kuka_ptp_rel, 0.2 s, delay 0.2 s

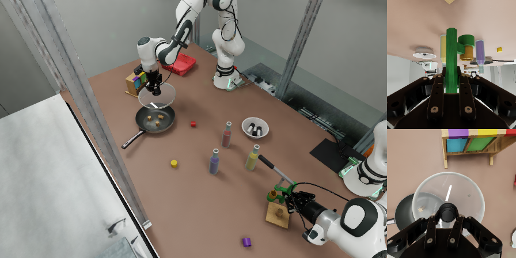R joints -3 9 -7 -127 2 131 61, 521 -609 147, -7 0 -100, -94 -33 6, 48. L joints -28 12 33 -129 -62 98 -37, 457 352 203, -19 -84 -50, 97 -22 1, 21. Camera 1019 443 1100, -39 -52 -76, -80 61 0

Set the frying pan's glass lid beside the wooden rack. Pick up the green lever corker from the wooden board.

R: PTP_REL {A1 -1.93, A2 -0.89, A3 -1.68, A4 -5.08, A5 -0.20, A6 3.97, A7 -0.44}
R: GRIP(7.1)
L: PTP_REL {A1 -3.34, A2 -2.42, A3 -4.31, A4 0.12, A5 -3.36, A6 5.77, A7 -5.54}
L: GRIP(0.0)
